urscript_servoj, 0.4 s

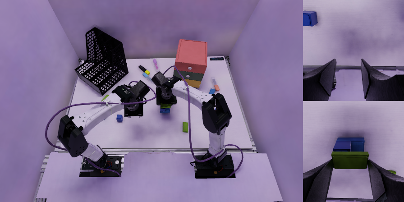R joints 40 111 90 -53 12 36, 320 -56 83, 34 2 -94, 3 -100 0, 61. L joints -44 86 76 -66 -13 -44, 216 116 148, 33 1 -95, 2 -100 0, 43. Camera -185 8 952, 52 2 -86, 0 -100 -2
servoj([0.6910, 1.9363, 1.5730, -0.9236, 0.2091, 0.6330]) # right
rq_move(65) # right
servoj([-0.7755, 1.4989, 1.3285, -1.1586, -0.2277, -0.7611]) # left
rq_move(121) # left

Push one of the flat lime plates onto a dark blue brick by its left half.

servoj([0.6877, 1.9573, 1.5644, -0.9325, 0.2091, 0.6290]) # right
rq_move(107) # right
